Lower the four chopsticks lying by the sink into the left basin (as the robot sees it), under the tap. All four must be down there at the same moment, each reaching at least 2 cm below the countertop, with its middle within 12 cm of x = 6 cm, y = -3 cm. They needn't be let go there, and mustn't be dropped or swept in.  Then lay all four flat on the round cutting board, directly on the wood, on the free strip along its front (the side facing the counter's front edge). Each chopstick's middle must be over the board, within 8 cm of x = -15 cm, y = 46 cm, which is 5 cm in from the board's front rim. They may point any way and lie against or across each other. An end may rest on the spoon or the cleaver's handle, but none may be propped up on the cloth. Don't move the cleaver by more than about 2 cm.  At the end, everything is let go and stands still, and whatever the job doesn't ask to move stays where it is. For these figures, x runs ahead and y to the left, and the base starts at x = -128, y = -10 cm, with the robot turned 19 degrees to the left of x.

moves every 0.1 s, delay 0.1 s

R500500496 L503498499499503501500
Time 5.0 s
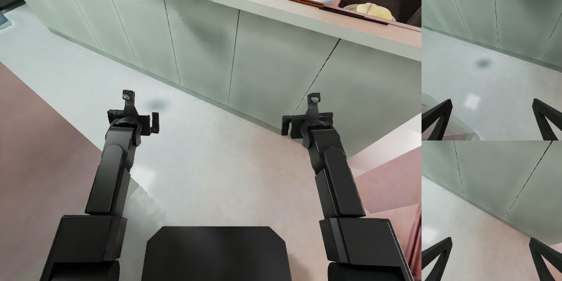C560 R575629347510554584599485498099e579605229 L439627349492551586599513502099e432606231

R500502493 L504495498498506503500
R500505486 L509491496496510504500
R500505482 L511486495495513505500
R500504478 L510482496496515507500
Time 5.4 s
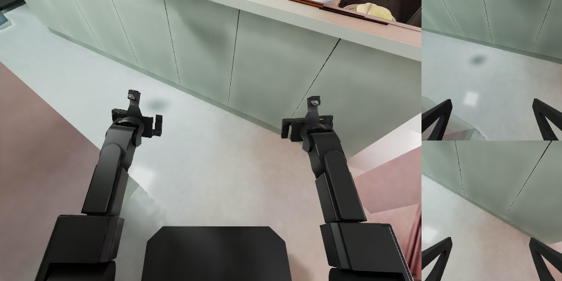C560 R575630344509554583599485499099e579605226 L443628347500557582598515490099e429605232

R501503475 L512482496495516507500
R502503472 L511481497495515506500
R502504471 L511477499497515506500
R502504470 L511479498496516507500
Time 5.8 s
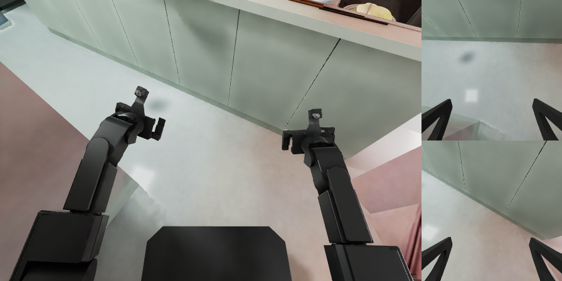C560 R574632334509555583599485499099e579605216 L449624344513567573592520466099e420601234

R502503471 L510480497495516507500
R502503470 L511476498496515506500
R502503471 L513473497496515506500
R502503471 L515470496495516506492
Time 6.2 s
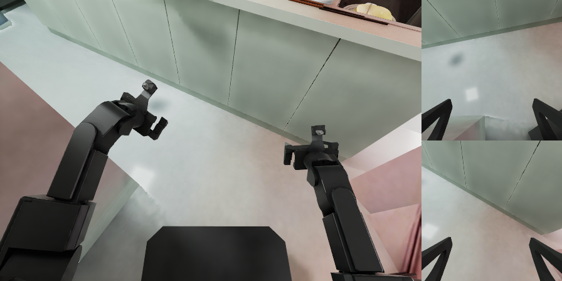C560 R574634322509554583599485500099e579604205 L455618341523575561580521444099e414597241

R501503470 L515467496496516506492
R501504470 L512464498497516507491
R500505470 L512465497496516507495
R500505470 L510464498496515507493
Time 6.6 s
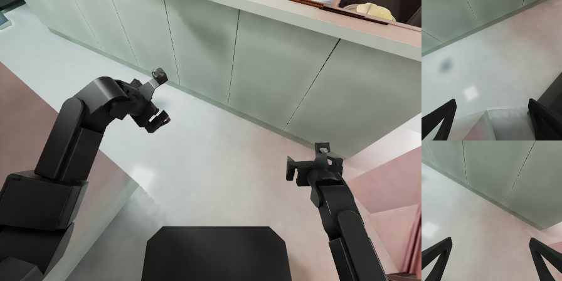C560 R574635310509554584599485500099e579601194 L462607337531583546562519424087e409591252

R500504470 L510464497495515506500e477464537
R500504470 L510465497495515507493e474457539
R500504470 L504467497496516510495
R500504470 L510468496495516507493
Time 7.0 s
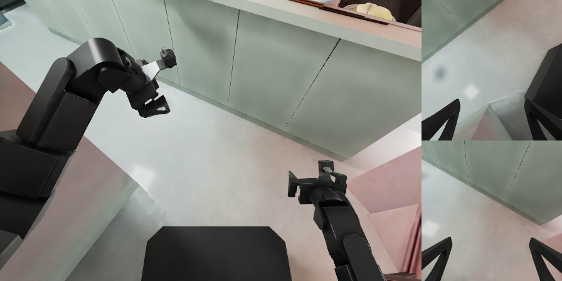C560 R573637299508554584599485500099e579596183 L467593335534589530541515410078e402577267

R501505470 L509471496494515507495e476432540
R501505473 L501472498495514509493
R501504477 L499476499495511509495
R501503484 L503485499496508506500e496456520
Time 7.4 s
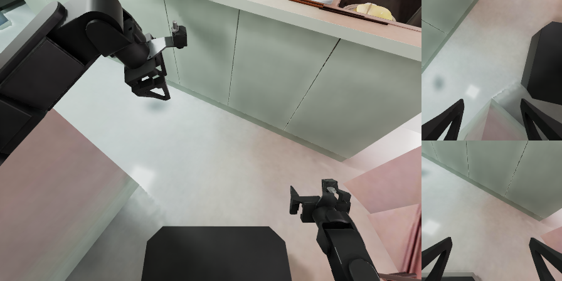C560 R573639288508554584599485500099e578591174 L473580332533593514518509402068e396555281

R501502488 L499490499497506506500e496462514
R501501491 L496489500496505504500
R502501492 L497489501498504504500
R502501493 L499492501498503503500e500473508
